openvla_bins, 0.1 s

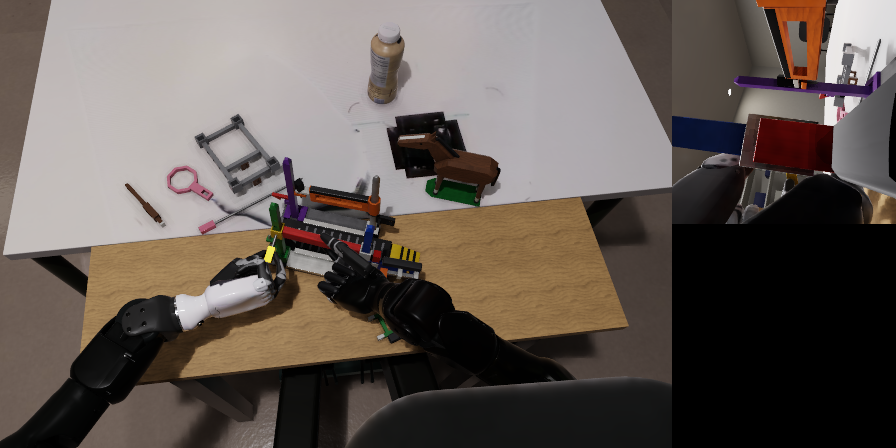R -20 27 832, -69 -70 19, -6 31 95, 32, tips -1 90 172, -1 141 179, -14 100 120, -32 100 120, -50 102 118. L -108 48 829, 31 -72 62, 95 27 -16, 10, tips -1 106 161, -4 137 172, 7 102 116, 26 106 115, 44 111 111. Camera 872, 0 -45 -90

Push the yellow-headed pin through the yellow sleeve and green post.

128 131 127 128 128 128 100 128 128 128 128 128 128 128 128 128 128 128 128 128 128 128 128 128 128 128 128 128 0 128 128 128 128 128 128 128 128 128 128 128 128 128 128 128
